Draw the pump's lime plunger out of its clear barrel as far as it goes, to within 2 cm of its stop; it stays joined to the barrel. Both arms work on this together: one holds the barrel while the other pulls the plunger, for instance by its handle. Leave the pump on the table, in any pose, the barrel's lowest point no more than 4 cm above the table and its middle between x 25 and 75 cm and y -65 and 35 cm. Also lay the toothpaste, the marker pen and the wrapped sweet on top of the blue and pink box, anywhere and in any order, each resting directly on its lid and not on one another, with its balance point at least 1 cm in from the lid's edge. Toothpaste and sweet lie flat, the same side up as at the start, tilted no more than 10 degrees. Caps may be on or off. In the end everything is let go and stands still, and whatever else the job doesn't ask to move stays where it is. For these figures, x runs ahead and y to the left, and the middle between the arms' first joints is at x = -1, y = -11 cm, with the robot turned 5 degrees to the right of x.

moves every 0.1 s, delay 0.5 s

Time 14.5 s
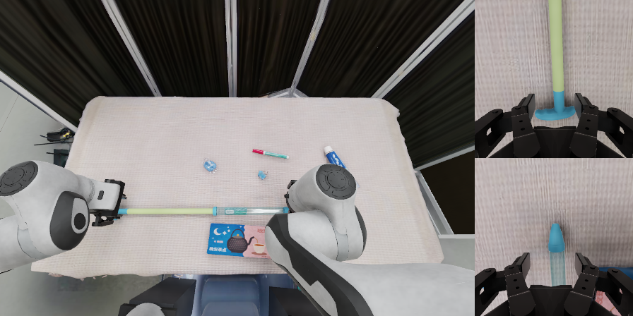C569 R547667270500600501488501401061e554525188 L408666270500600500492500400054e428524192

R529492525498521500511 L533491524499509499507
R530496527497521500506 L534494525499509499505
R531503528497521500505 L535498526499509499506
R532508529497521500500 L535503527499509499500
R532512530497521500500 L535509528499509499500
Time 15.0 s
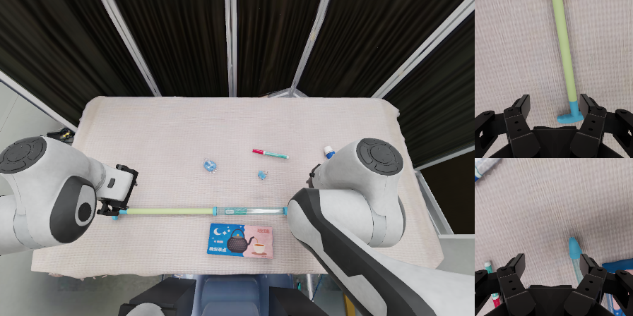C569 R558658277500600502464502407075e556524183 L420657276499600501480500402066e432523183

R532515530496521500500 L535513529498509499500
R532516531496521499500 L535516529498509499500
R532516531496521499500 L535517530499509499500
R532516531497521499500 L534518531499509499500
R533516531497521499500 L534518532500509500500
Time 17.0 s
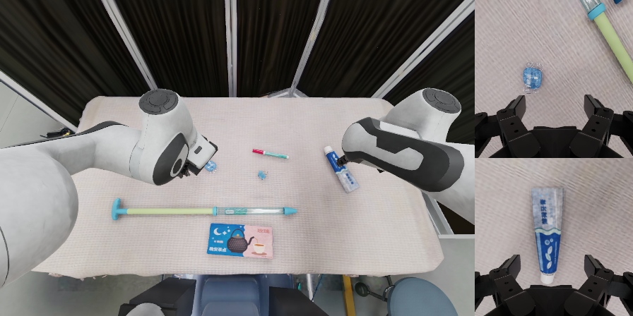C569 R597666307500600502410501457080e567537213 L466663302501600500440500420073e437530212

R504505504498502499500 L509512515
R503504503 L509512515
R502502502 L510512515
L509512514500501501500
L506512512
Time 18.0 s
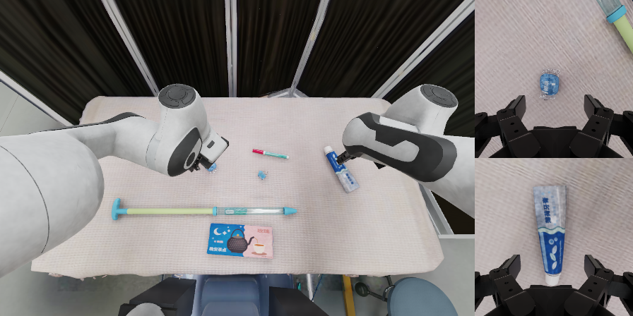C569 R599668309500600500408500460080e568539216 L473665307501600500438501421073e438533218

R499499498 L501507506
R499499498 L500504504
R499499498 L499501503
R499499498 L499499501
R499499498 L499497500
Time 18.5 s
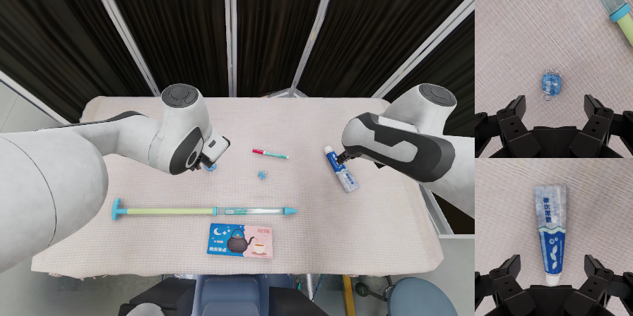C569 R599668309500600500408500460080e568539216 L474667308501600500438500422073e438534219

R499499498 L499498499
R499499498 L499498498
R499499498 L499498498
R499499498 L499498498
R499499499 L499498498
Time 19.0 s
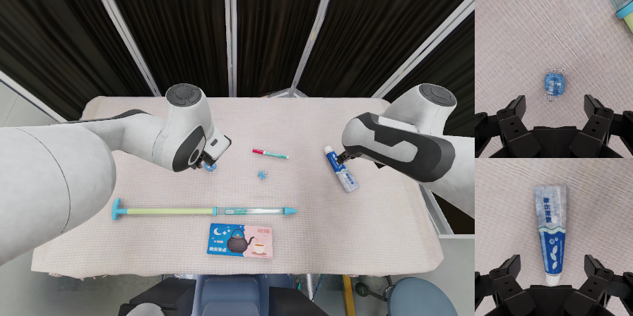C569 R599668309500600500408500460080e567539216 L474668309500600500438500422073e439535222

L499498498
L499498498
L499498498
L499498498
L499499498
L499499497
L499500497
L499500498
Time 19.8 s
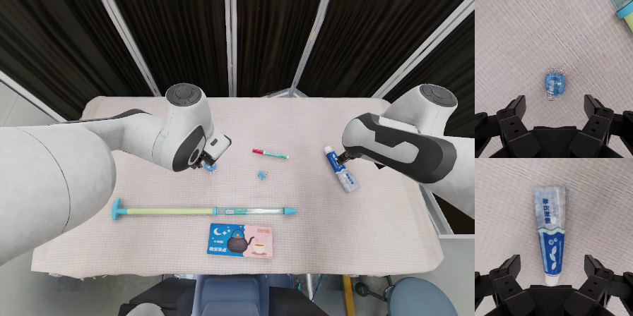C569 R599668309500600500408500460080e567539216 L474668310500600500438500422073e439535221

hold
hold
hold
hold
R501507502 L501507501
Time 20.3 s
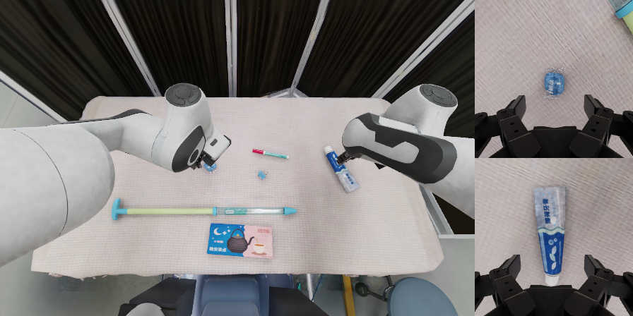C569 R599668308500600500408500460080e567539216 L474667309500600500438500422073e439535221

R501513503500499500500 L501514501500502500500
R501523504500498500500 L501524501
R501531506500497500500 L502533503500504500500
R502538507501496500500 L503540506501504499500
R503541507501496500500 L504543507501504499500
R504542507501496500500 L504545508501503499500
R505541507501497500500 L504544509
R505536507501497500500 L505540510
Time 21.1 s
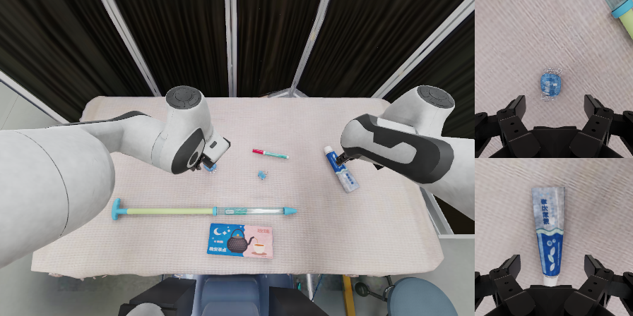C569 R598671308500600499409500459080e568541218 L473671307499600499437499423073e439536223

R505533508501497501500 L505536511
R505523509501497501500 L506526512
R505515510 L506517513
R506509511 L506511513
R506506511 L506508513
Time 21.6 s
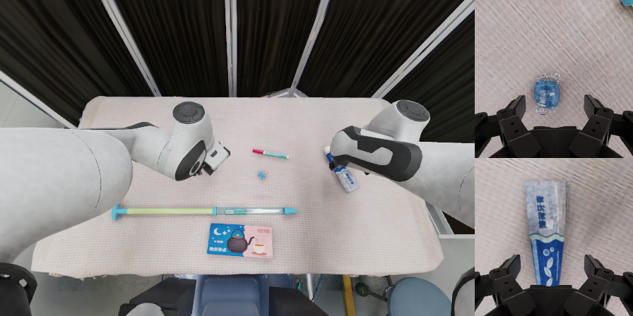C569 R597684307501600499409500458080e569545223 L472684306499600499434498425073e440541229

R506506511502498501460 L505508512502500499460
R505506509502499501460 L505508511502500499460
R503507506501500501460 L504509509501500499460
R500505503501500501460 L503508506500500499460
R499503501500500501460 L502505504500500499460
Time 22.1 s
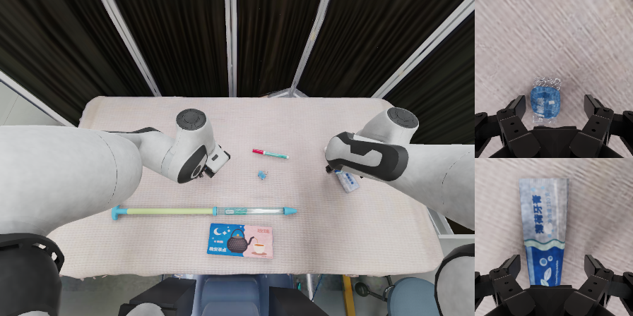C569 R597687308501600498410500457080e569548226 L472687307499600499434498425073e440544232

R498500500500500500460 L501502502500500500461
R498491499500500500460 L500494500500500500463
R498483499500500500460 L500485499500500500463
R498469498500500500460 L500472498500500500463
R498456498 L499459497
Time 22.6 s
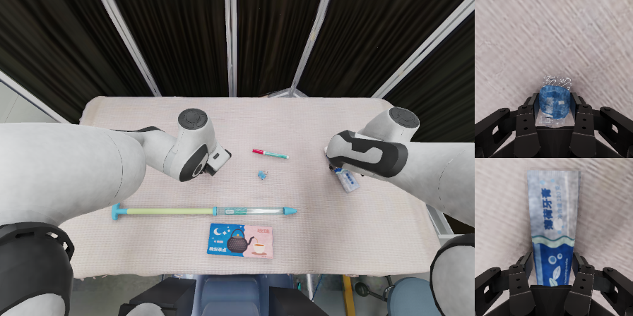C569 R599689310500600500410500456046e570549227 L474689310500600500434500425037e441545234

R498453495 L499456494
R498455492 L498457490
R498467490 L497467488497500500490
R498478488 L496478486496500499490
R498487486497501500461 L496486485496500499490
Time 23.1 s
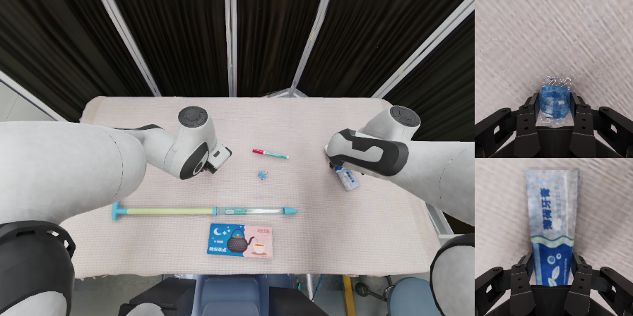C569 R599686312500600501410501456046e570548226 L474687312500600502434501425037e441544233

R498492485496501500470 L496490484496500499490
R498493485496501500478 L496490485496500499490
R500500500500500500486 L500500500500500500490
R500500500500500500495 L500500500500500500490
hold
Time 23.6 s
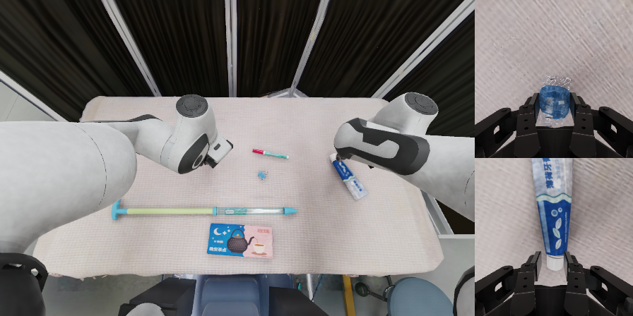C569 R599677314500600503410501455022e569544222 L475678313499600503435502424037e440541229

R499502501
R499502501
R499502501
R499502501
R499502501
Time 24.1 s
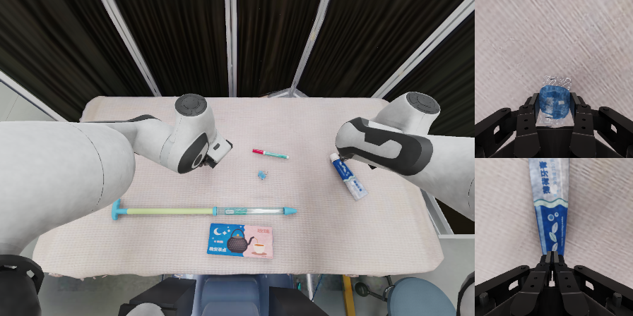C569 R599677312499600501410500456001e569544222 L475678313500600502435501424037e440541229

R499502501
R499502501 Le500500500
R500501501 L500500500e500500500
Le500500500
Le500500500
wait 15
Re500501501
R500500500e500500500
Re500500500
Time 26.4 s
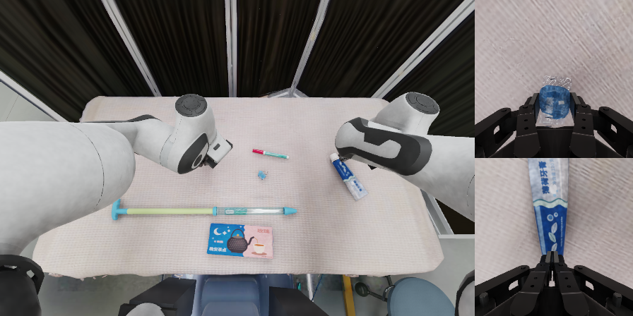C569 R599677312499600501410500456001e569544222 L474678313499600502435501424037e440541229

Re500500500
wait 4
R502499495500499500540
R505499489500499500540
R508498484499498500540
R509497479499498500540
R509498476499497500540
R509498475500497500540
R507501476500497500540
R505504478500498500534
R502508483500499500525
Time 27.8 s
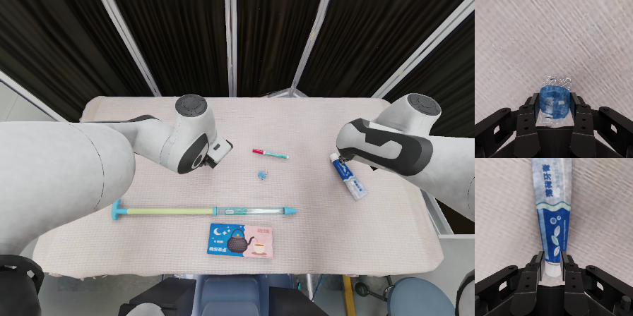C569 R601677310500600500411500454030e570544222 L475678313499600502435501424037e440541229

R499511487500499500517
R498514490500500500508
R499518493
R499520495
R499521496
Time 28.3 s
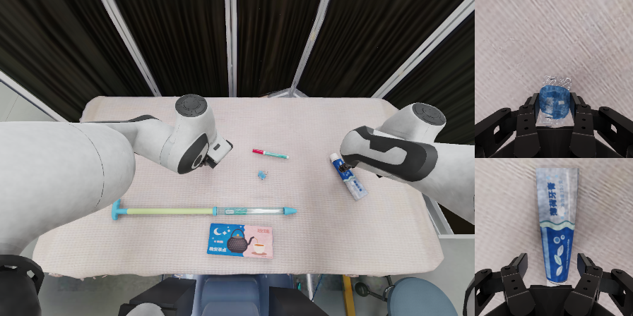C569 R604681305500600500413500452075e571544222 L475678313499600502435501424037e440541229

R498515497
R498509498
R498503499
R498500500
R498499500501500501460
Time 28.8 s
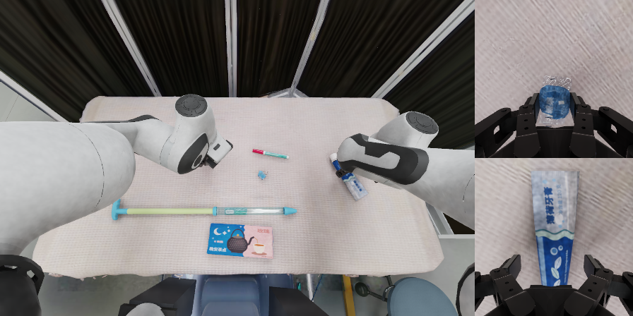C569 R604686303501600499413500451079e571546223 L475678313499600502435501424037e440541229

R498499500501500501460
R499499499500500501460
R500499498500500501460
R500499498500500500460
R499499498500500500460
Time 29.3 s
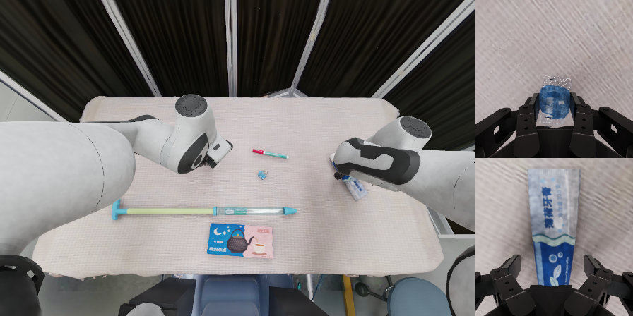C569 R604689303501600499413500451075e572547224 L475678313499600502435501424037e440541229

R499491498500500500460
R499483498500500500460
R499469498500500500460
R499457497
R498456495
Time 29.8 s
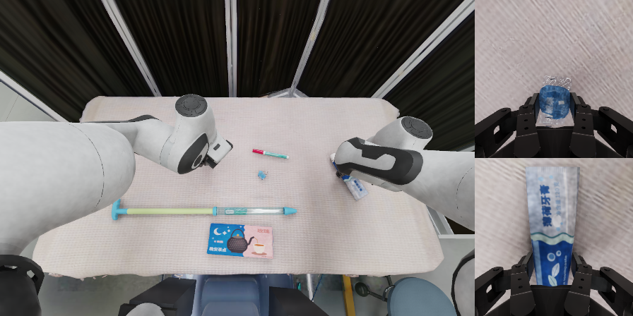C569 R604689303500600500412500452045e572547224 L475678313499600502435501424037e440541229

R498460492
R499473490
R499484489
R500492489497500500490
R500496490497500499490
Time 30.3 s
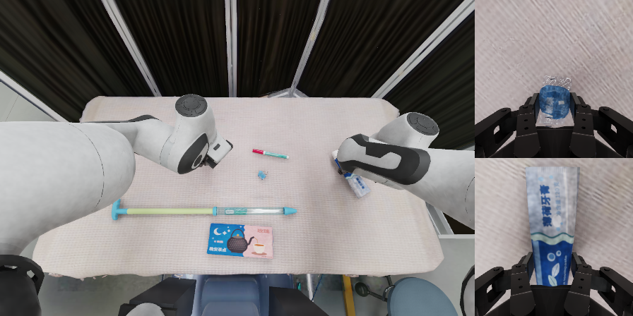C569 R604682305500600502412501452045e572545222 L475678313499600502435501424037e440541229

R500496491497500499490
R501495492
R501494494
R500494496
R499495498
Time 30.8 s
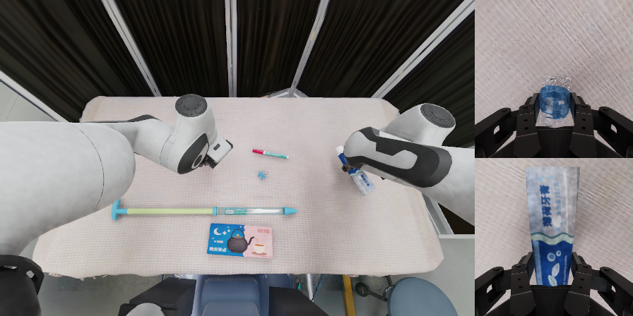C569 R604676305499600502412501452045e571541218 L475678313499600502435501424037e440541229

R498498499
hold
R499502500
R500502500
R501501501
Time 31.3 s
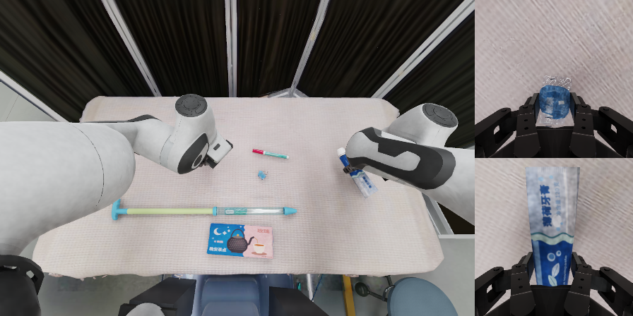C569 R604675303500600500413500451045e570540217 L475678313499600502435501424037e440541229

R501501502
R501501502
R501501502
R501501502
R501501502
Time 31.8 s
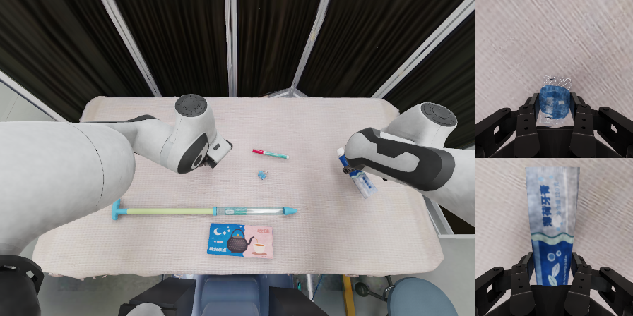C569 R604675302500600500413500452045e570540216 L475678313499600502435501424037e440540228

R501501502
R501501502
R501501502
R501501502
R501501502
R501501502
R501501502 L501495493
R501501502 L502489486499502500490
R501501502 L504481475499507500490
R501501502 L505473466499512500490
R501501501 L503475468499512500490
L502475466499514500490
L501476465498516500490
L502478462497517500490
L503479461497518500490
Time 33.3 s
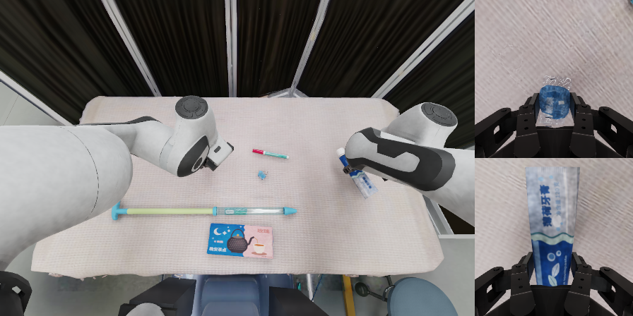C569 R604675302500600500412500452045e570540216 L476675308500600502432502427037e440538225

L504481459498518500490
L504483458498518500490
R495495496500498500490 L504487457498518500490
R489490492500497500490 L504489457498518500490
R480481486500490501490 L504492458498518499490
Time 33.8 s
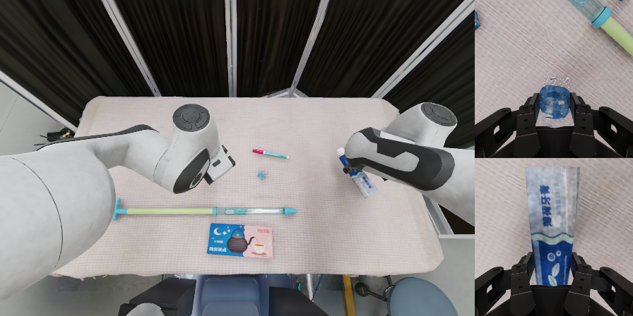C569 R604675302500600500412500452045e570540217 L478667297499600503419501441037e439531213

R470473479500483501490 L505494458498518499490
R465469473500477501490 L507495459498518499490
R464468469500473501490 L508495459499518499490
R466471466499472501490 L510495459499518498490
R467475465499471501490 L511495459500518498490
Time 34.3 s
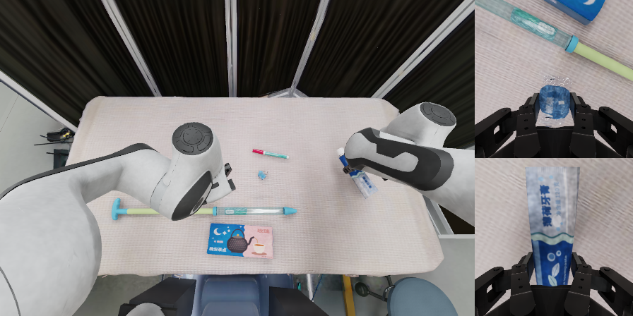C569 R603674303501600500414501448045e569539215 L480664281499600502408499461037e440526200

R468479464498471501490 L511495460500518498490
R467481464498470501490 L511495461501518498490
R467484464498470501490 L511495461501518497490
R467486464498470501490 L511495461501518497490
R467488464498471500490 L511499462501515497490
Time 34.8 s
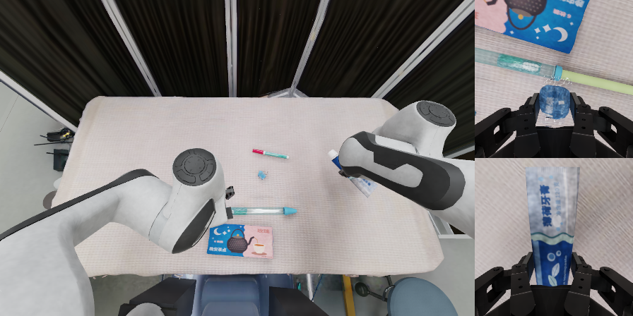C569 R593667298501600501432502427045e566534208 L482664267498600500402498480037e441524190

R467490464499471500490 L511503463501513497490
R467491464499470500490 L510512468501509497490
R468492465500470500490 L510519472501506497490
R469493466500470500490 L509527481500503497490
R469494467501470500490 L509533487500502497490
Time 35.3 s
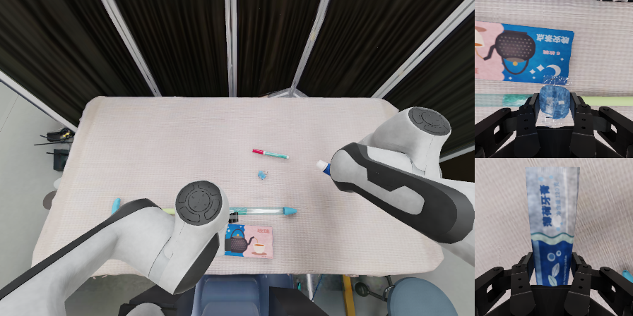C569 R582664290500600500464500407045e563529199 L484664251498600499400498501037e440524179

R470494468501470500490 L511534493499500497490
R470494468501471500490 L511534497498500498490
R470494468501471501490 L511525500497500498490
R470494469501471501490 L511516502497499498490
R470494469501471501490 L512509503498499498490
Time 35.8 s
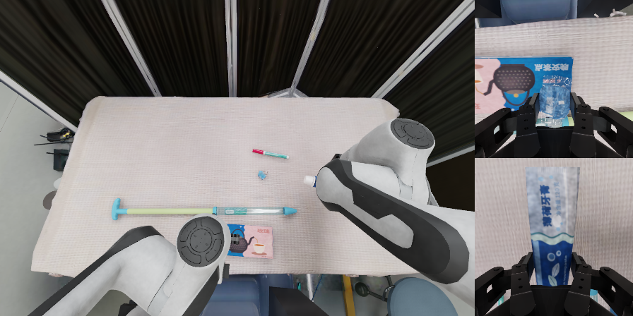C569 R571663282500600499499499400045e559527192 L484671243498600502400498507037e441524178

R469495469501471501490 L512504505
R469495469501471501490 L512502505499500498518
R469495469501471502490 L512502505499500498518
R469495469502471502490 L510502504499500498518
R469495469502471502490 L507503502499500498510
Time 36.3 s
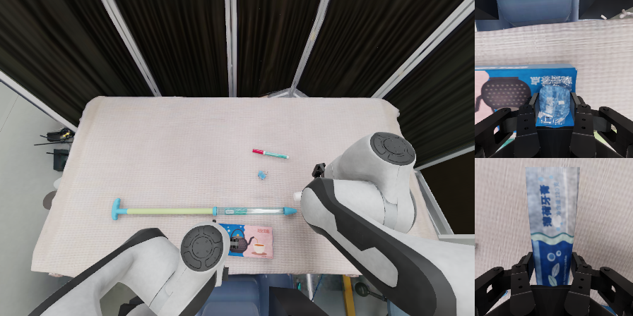C569 R562663275501600498534498406045e556525186 L484678241498600501400498507037e443524187

R470495468502472502490 L504494500
R470495468501472502490 L501484500
R472496469501473502490 L498468500
R474496471501474501490 L495455499
R479496475501479501490 L493452498
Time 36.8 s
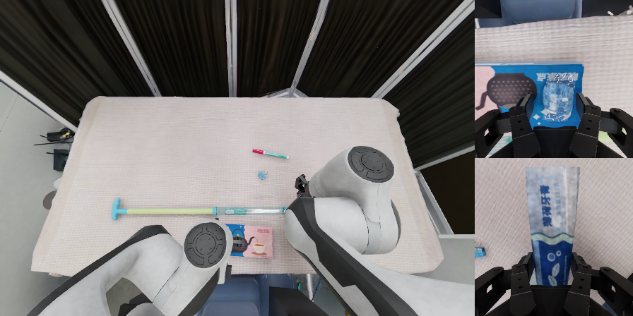C569 R552663268501600499562498422045e554524181 L487678242500600501400500507055e444524187

R479496474501478502490 L485449499
R477497473501476502490 L477450499
R474497471501474502490 L468459500
R472497470501473502490 L462468501
R470497468501473502490 L459478500
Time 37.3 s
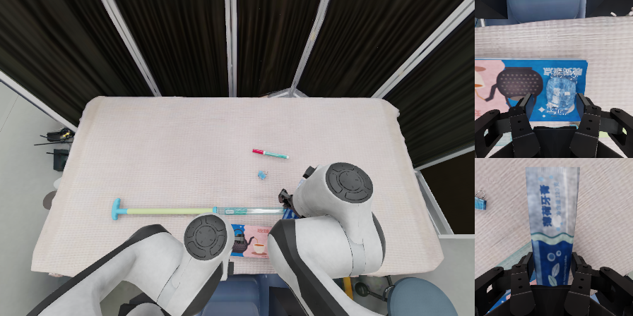C569 R541662261502600499585498447045e553523174 L488670244500600499400500505054e441524180

R470498468501474502490 L457486499
R470502467501480502490 L455490499
R471506468501485502490 L455492500
R475515470501490502490 L455493501
R480522473501494502490 L456493501
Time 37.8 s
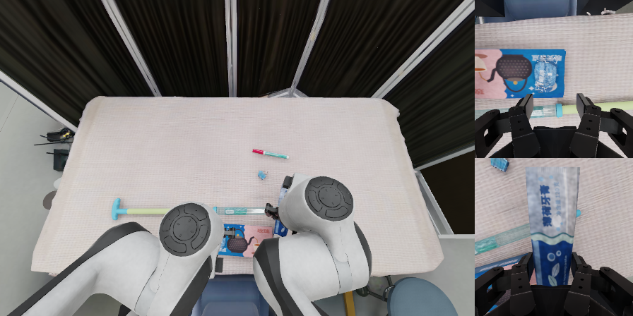C569 R533662255501600499596498473045e552523170 L479659248500600501400500505054e436524167

R487530479500497501490 L456493501499503501500
R492537484 L457494500499503501500
R496537488 L458494500
R498534491 L462494499
R500525493 L470494497499503500500
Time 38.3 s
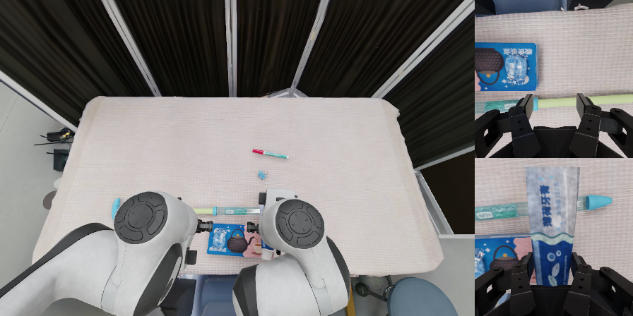C569 R522665247501600501600499492045e551523169 L465658252501600501400500505054e434525164

R501516494 L475494495499503499500
R502508496 L479495494499503499500
R502504498 L481495494499503500500e501503484
R502502498 L483495494499503500500e502503485
R502501498 L485495493499503500500
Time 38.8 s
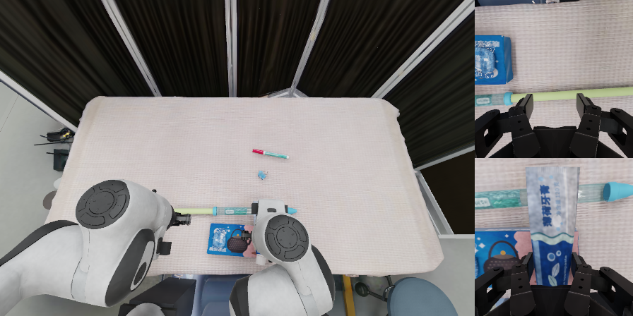C569 R519676244500600500600500493045e549524178 L450658256500600501400500504054e433525164

R501502497 L490495492499503500500
R501502497 L492495492499503500500
R501501497 L492495493499503500500
R501501498 L490495494499503500500
R502501498 L491495494499503500500
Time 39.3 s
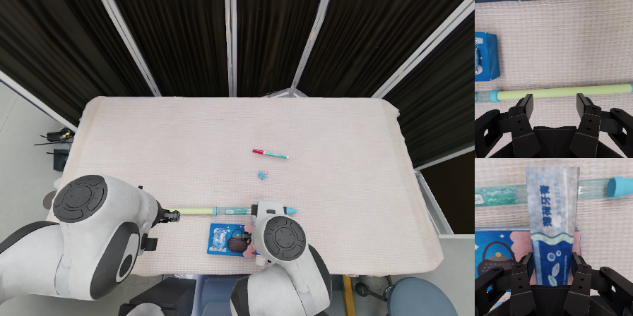C569 R520677244500600500600500493045e548524181 L444658258500600501400500504054e434524164

R502500499500500500516 L493495493499503500500
R501500499500500500516 L496495493499503499500
R501500499500500500516 L497495493499503499500
R500499500500500500510 L498495493499503499500
R501499499 L498495493499503499500
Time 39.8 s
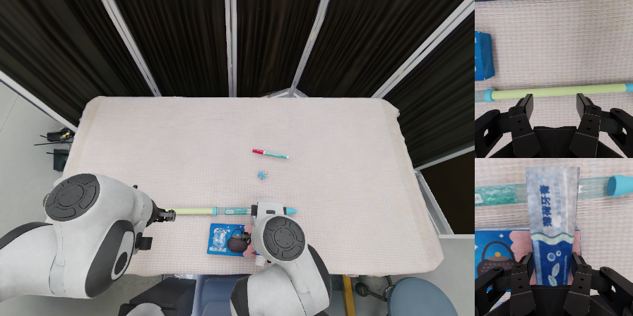C569 R520677243500600500600500492045e548524181 L442658258500600501400499504054e434524164

R501499499 L499495493
R501499499 L500495494
R500499499 L501497496
L502499496
L502501497
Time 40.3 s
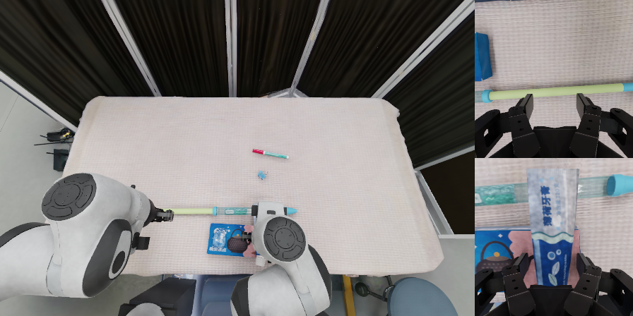C569 R520677243500600500600500492061e548524181 L441658257500600500400500506054e434525163

L502502498
L502502499
hold
hold
hold
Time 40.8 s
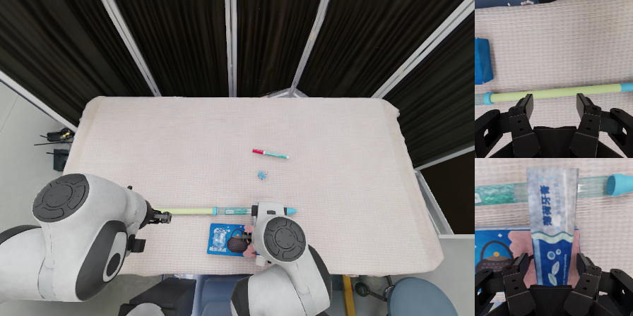C569 R520678243500600500600500492061e548524181 L440656256500600500400500507054e434525161

hold
hold
hold
hold
hold
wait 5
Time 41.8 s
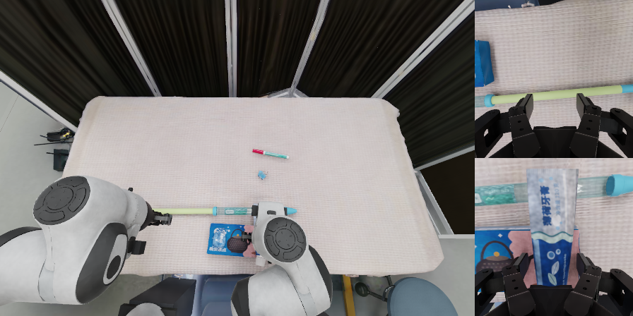C569 R520677243500600500600500492061e548524181 L441656256500600499400500507054e433525161

hold
hold
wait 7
R500492501
R500484501
R501467504
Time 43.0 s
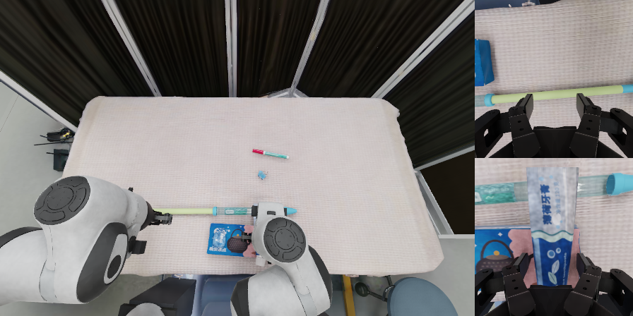C569 R520677243500600500600500492061e548524179 L441657256500600500400501507054e433525161

R501452507
R503446516502494501500
R504445523502490501500
R507458529502485501495
R508471533501481501495
R509486537500479500495
R511496540499477499500
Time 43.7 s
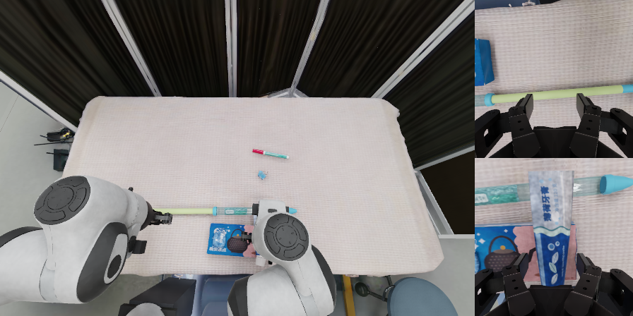C569 R520668244501600498600499492061e551523171 L441657256500600500400501507054e433525161

R511504542499477498500
R511510544498477498500
R511514546498477498500
R511516547498477498500
R511517548498477497494
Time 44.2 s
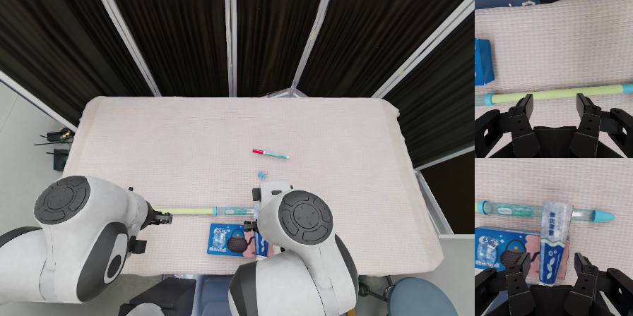C569 R521654254498600502599501512054e554523163 L441657256501600500400501507054e433525161

R512518549499477497494
R512518550499477498500
R513518550499476498500
R514518550499476498500
R515519550500477498500
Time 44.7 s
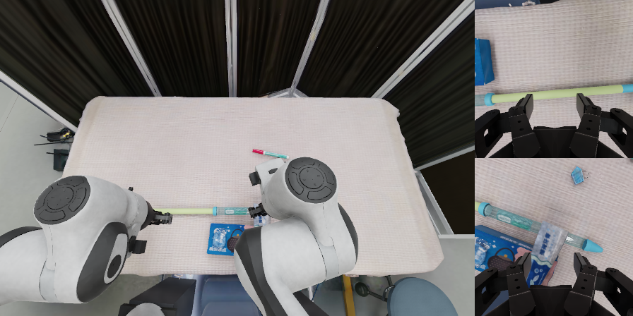C569 R524654266498600501593502538052e553523174 L441657256501600500400501507054e433525161

R515519549500477498500
R515519549499477497500
R515519549499477497500
R515519549499477497500
R516520549499477498500
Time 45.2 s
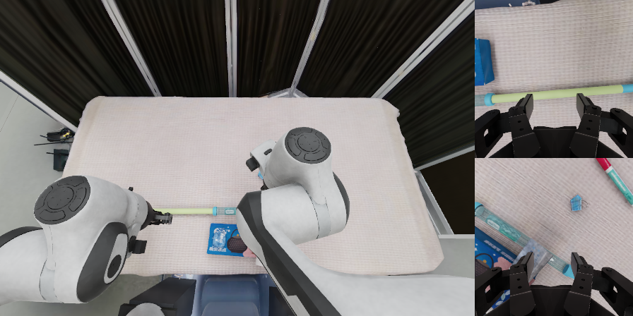C569 R525657280498600500579501562048e551525187 L441657256501600500400501507054e433525161

R516520549499477498500
R516520549499477498500
R515520548499476498500
R514520547499477498500
R513520544499479498500
